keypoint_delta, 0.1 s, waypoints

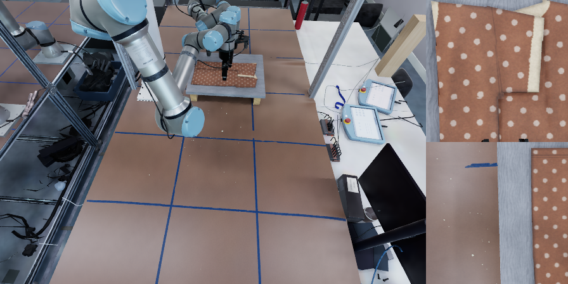R 62 773 984, 0 100 0, 11 0 99, 87. L 103 847 1188, 0 100 0, -8 0 -100, 36. Camera 1002, 0 82 57, 100 0 0

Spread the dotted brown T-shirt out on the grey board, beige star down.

R499542535500500499501501499 L500500500500499495501499504
